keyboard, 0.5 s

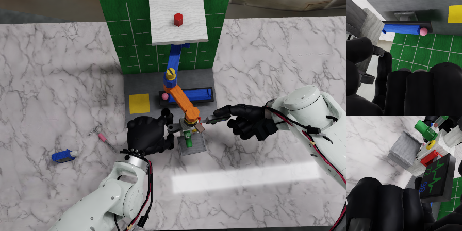R 117 924 264, -100 -2 -2, 2 -100 -3, 55, tips -32 -120 203, -19 -189 200, -30 -137 94, -13 -136 82, 2 -128 80. L -5 964 253, 74 65 16, -18 -4 98, 16, tips -27 154 183, -18 167 177, -29 139 86, -18 136 76, 1 130 70. Camera 1124, 0 96 29, 100 0 0

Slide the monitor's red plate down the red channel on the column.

R> r1 i1 x4 L> x16
